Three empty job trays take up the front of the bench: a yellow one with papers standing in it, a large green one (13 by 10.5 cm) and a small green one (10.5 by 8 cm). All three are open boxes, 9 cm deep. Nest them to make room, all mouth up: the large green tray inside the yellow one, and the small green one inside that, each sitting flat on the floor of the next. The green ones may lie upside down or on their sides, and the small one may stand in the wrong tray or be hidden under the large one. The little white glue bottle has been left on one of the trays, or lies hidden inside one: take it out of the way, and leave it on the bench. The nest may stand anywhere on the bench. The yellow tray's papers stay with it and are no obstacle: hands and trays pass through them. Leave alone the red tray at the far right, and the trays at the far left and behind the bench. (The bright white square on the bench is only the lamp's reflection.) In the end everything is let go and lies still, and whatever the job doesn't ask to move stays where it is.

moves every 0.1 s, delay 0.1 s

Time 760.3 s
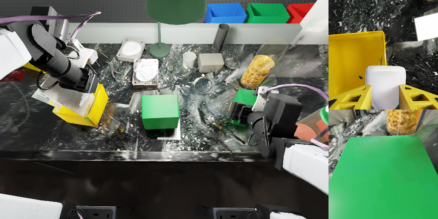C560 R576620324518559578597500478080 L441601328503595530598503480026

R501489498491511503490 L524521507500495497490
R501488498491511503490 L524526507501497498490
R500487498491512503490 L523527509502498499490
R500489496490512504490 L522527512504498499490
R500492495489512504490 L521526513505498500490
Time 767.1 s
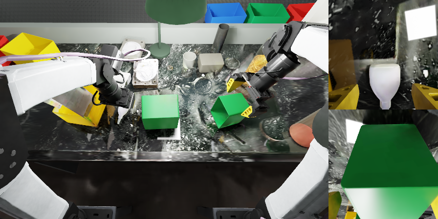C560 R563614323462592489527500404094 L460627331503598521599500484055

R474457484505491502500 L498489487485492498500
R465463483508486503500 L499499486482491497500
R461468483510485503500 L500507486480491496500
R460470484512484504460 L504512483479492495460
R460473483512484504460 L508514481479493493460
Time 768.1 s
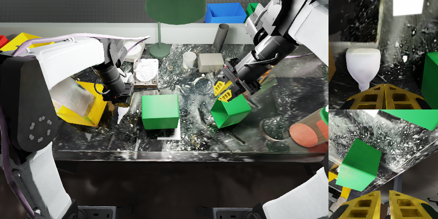C560 R539593314458590492556519420004 L466628326515598488599485497000

R470496501514480505500 L517519473480494487500
R468504505515476505500 L517516480481490484500
R468511508515473505500 L516511488482486483500
R473524513513472505500 L510503493487487487500
R477536517511472504500 L507498495491491492500
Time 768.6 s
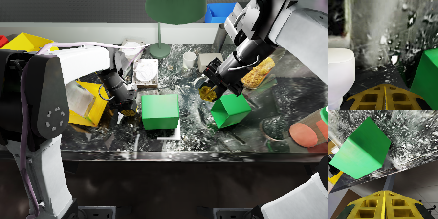C560 R528594314456589492573531439000 L471634322531591473595470508000

R484531514508479503500 L505496494494495495500
R488533512506480503500 L504497493495497497500
R490533512506480503500 L503498493495497498500
R489538511504479503500 L502499493495497498500
R491543510502480502500 L501499494495498499500
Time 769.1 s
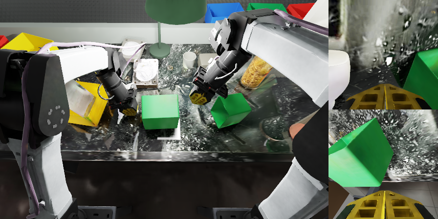C560 R524607318457588483585534460000 L473634322537589472593466514000

R493543510502480502500 L500500495497499499500
R495540510503482502500 L499501497
R495530510504485502500
R496525510504487502500 L499501499
R497521510504488501500 L499502499
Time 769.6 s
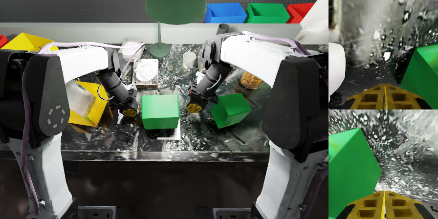C560 R523624319460587470591533474000 L473633321538587470592465516000

R497521509504489501500 L499502499
R498520506503490500500 L499502499
R499518505503492499500 L499502499
R499514506503493499500
R498513506503493499500
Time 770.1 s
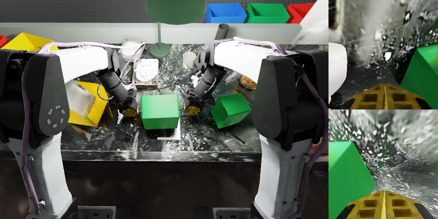C560 R523630321461586466592535482000 L473633321538587470592465516000

R498512505503493499500
R499513504502494499500
R499512503502494499500
R498510503502495499500
R498507502502495499500
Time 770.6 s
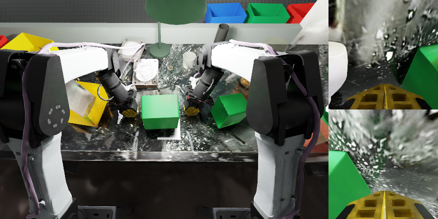C560 R523634322463586464593534485000 L473633320538587470592465516000

R498504501502496499500
R498504501502496499500
R498504500502497499500
R498504500502497499500
R498503500502497500500
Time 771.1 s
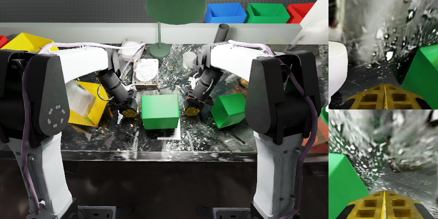C560 R523635322463586464593534487000 L473633320538587470592465516000

R499503501
R500502501
R501502500
hold
hold
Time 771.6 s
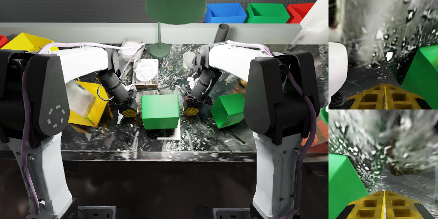C560 R523635323464587465593535491000 L473633320538587470592465516000

hold
R501501498
hold
hold
hold
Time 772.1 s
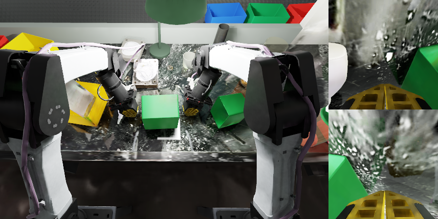C560 R523636322464587465593535491000 L473633320538587470592465516000

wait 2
R491499500 L508499500
R483499499 L517499500
R475499499 L524499501
R469499500 L530499501
R477498503 L524498503
R485496506501503501500 L516496505
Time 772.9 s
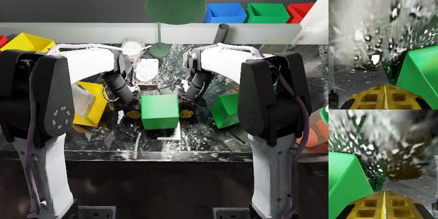C560 R518636320467587463594533492000 L476634320537588469593467517000

R485496506501502502500 L516496505
R485496506501502502500 L516496504502500497500
R483486509509499503500 L514486504509498498500
R481477512517496504500 L512476505517496498500
R479469514524493505500 L511468506524495499500
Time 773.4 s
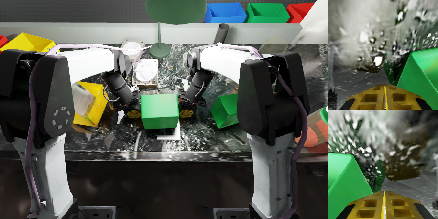C560 R518637321467587464594532491000 L476635319536588470593469520000

R478461516529491506500 L510459511530494499500
R477461520532491507500 L512460518534494499500
R476466522533490508500 L512467520534494500500
R475472523533489509500 L511474519533494501500
R475474524533489509500 L509477519533493502500
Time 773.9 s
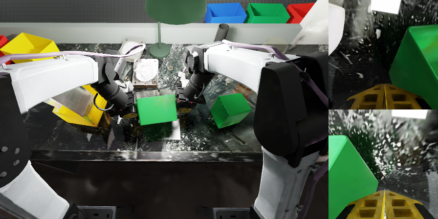C560 R515630323467593485593534509000 L474627317533594498593468519000

R476476525533489509500 L508476520534493501500
R476474525533489510500 L507474521535492502500
R475472525534489511500 L506473522536492502500
R474471525535489512500 L505472522537492503500
R473471524535488513500 L504472523537492503500
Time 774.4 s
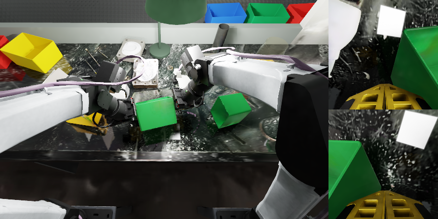C560 R512628326462592508589535529000 L473626314523593528594471517000

R472470524536488513500 L503472523537491504500
R472470522535488514500 L502473522537491504500
R471470520535488515500 L501472520536491504500
R471469518534487515500 L501473519535491504500
R470467517533487516500 L501473518534491505500
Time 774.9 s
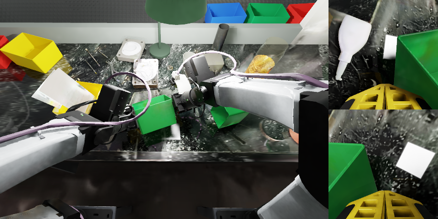C560 R508629330452583530583530547000 L471626314511582557596477515000

R471465516532487517500 L502473516533491504500
R471465514531487518500 L502473515532491504500
R472466512531488518500 L503472515532491503500
R473467511530488517500 L505472515531491502500
R476477509525489515500 L507480515527493500500
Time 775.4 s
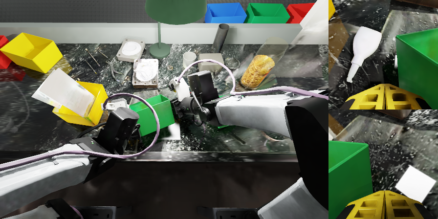C560 R505630331441567544575525562000 L468628313496565576598487517000

R478487506521490513500 L508488513522495497500
R480489502515491511500 L509488512517497495500
R483488499511492509500 L509485510514499494500
R484481501510493508500 L510479510512500494500
R484479502509494507500 L511479510511500494500
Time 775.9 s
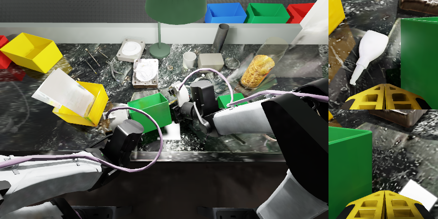C560 R503632332435557550570522568000 L467631313489555583597489520000

R491479505508494506500 L506478507510501495500
R496479507507494506500 L501478503510501495500
R500479509507495506500 L498477501509501495500
R500480509507496505500 L501477503509501495500
R502480511507497505500 L502478505508501495500
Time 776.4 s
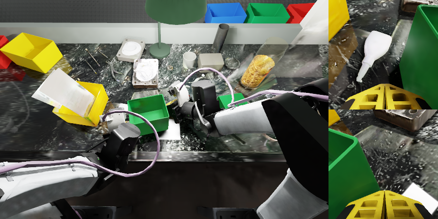C560 R503631332431555548567522571000 L466630311490552585597488520000

R500480511506497504500 L500481504507501496500
R501480512506498504500 L497482502506501496500
R502480513506498504500 L497482502506501496500
R502479513506498504500 L497483502506501496500
R501479513506498504500 L498486501505501497500
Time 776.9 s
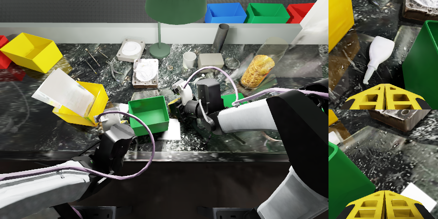C560 R506631333431554548567522571000 L463627311491550586597485519000

R499479511506498504500 L500488502505501498500
R496480510506498504500 L503487503505501498500
R495480509507498504500 L504487504505501498500
R495480510507498504500 L504487505505501497500
R495480510507498503500 L504487505505501497500
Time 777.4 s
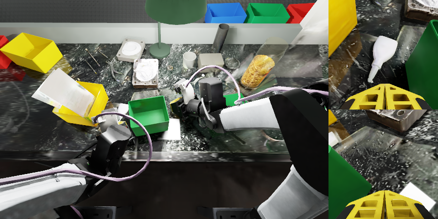C560 R507631334431554548566523571000 L462627310491551586597485519000

R495480510507498503500 L504487505505501497500
R496482509506499503500 L503488504505500498500
R497485506505499503500 L503490504504500498500
R499489504504500502500 L502494503
R499491503503500502500 L501496502
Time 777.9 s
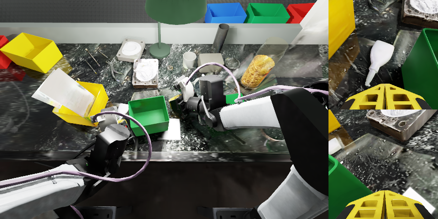C560 R506628335429551548565522573000 L463625311492548587597483518000

R499493503 L501497502
R500494502 L500498501
R500495501
R500497501
hold
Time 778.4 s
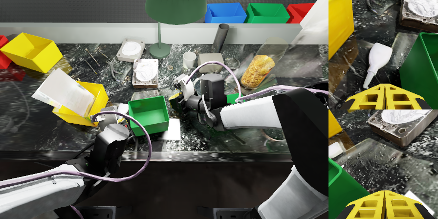C560 R506626336428549549564520574000 L463624311493547588597482517000

hold
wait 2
R511487493497503498500 L496481499503502500500
R521473486496506496500 L492463498507505501500
R530465480494508495500 L490453495508509503500
R534471474492509493500 L491460491505514507500
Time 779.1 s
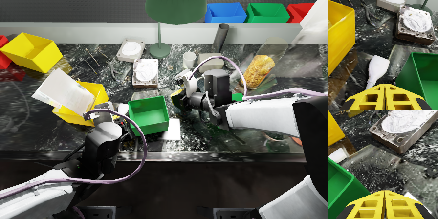C560 R508617336429547552566519573000 L462614312495538592596478515000

R535489471487509492540 L500484489496519513540
R534502469483509490540 L509499490490522517540
R527511474484508491540 L514508493488520515532
R527508475485508491540 L517507495488521514507
R530501477486508491540 L517506495488521514500
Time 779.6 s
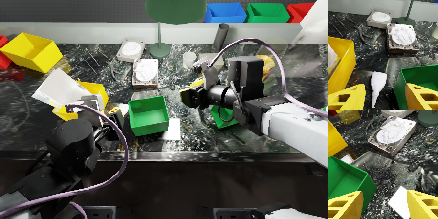C560 R519602329436552557573519565056 L460603310506536593599488498043

R528498481489507492529 L516502496491518511500
R530492481490508492512 L517502496492519511500
R531494478489508491505 L517506495491519511500
R530498479489508491500 L515506496491517510500
R533498478489509491500 L516506496491517510500
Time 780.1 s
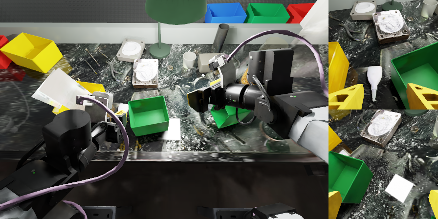C560 R529594324445559559581520556094 L464603309517546587598502480045

R536501476487510491500 L517507495490517510500
R538502475487510491500 L516508495490517510500
R539501474487511490500 L515508495490516510500
R540503473487511490500 L515508495491516510500
R542503472486511490500 L515508495490516510500
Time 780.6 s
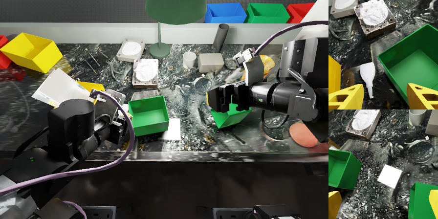C560 R543588318457567561589518543094 L468605308525556579592511463045

R543502472486512490500 L515508495490517509500
R543501472485512490500 L516507494490517509500
R541501471485512490500 L515507493490517509500
R541500472485512490500 L515508493490517509500
R541499471485512490500 L516508492489518509500
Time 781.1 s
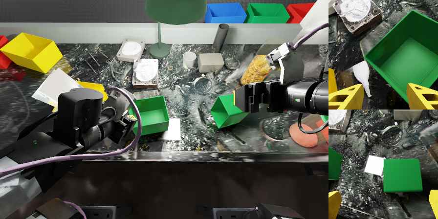C560 R560583311475575561596513524094 L472606308529567569583519447045

R540497472485512491500 L516508492489518509500
R539496475484512492500 L515507491489517508500
R538496478483512492500 L515507491489517508500
R535499480483511493500 L515508490489516507500
R527505482485508495500 L513507490490514506500
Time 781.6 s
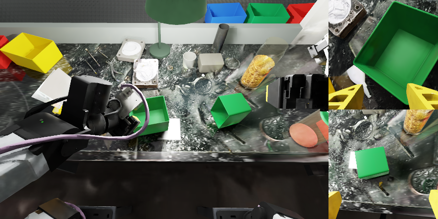C560 R576574306493581558600505505094 L475607308531576557570522432045

R515510484487504497500 L515508488488516507500
R506513488489501498500 L517508488486519509500
R502513491490500499500 L520508487483522510500
R502512493492500499500 L520509485482523510500
R502511494492499499500 L517509481481522510500
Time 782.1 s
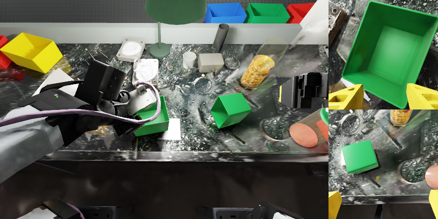C560 R582573303499585553600502498094 L480608308530585543553522418045

R502511495493499499500 L515510480482520509500
R501509496494499500500 L512509479483517508500
R501506496496500500500 L511508481484515507500
R500503497 L511507482484514506500
L511506484484514506500
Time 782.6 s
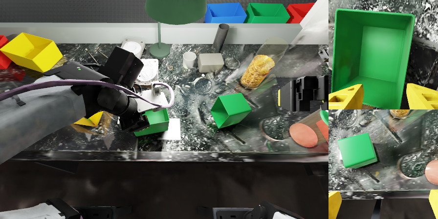C560 R582576302499588548600501499094 L484609307526593525534515407045

L510506484485513505500
L507506484487509503500
L504506483489506501500
L503506484491504500500
L504505487492503499500
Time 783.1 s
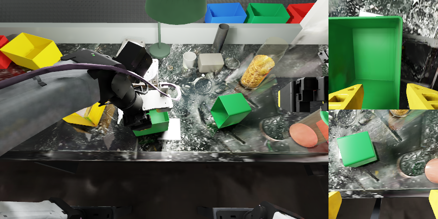C560 R582576301500588547600501499094 L486609306523596515523510403045

L505504488493502499500
L505504488493502499500
L504504490493501499500
L503503494495501499500
L502501497
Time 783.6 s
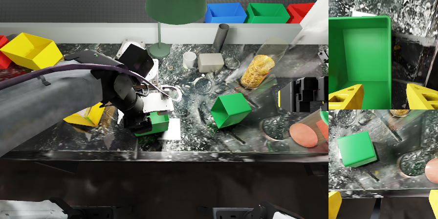C560 R582576301500588547600501499094 L487611303524597509521504402045

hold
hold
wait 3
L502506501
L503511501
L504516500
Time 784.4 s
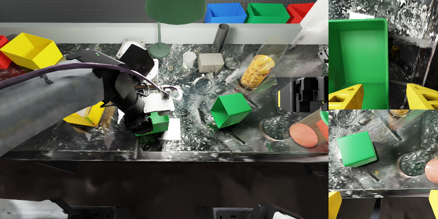C560 R582576301500588547600501499094 L488611303525597508521503402045

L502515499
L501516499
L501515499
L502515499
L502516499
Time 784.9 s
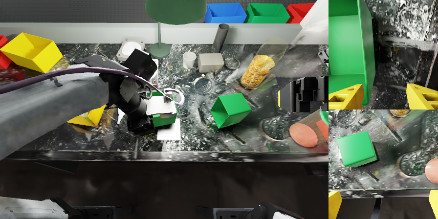C560 R582576301500588547600501499094 L489614303525597508520503402045

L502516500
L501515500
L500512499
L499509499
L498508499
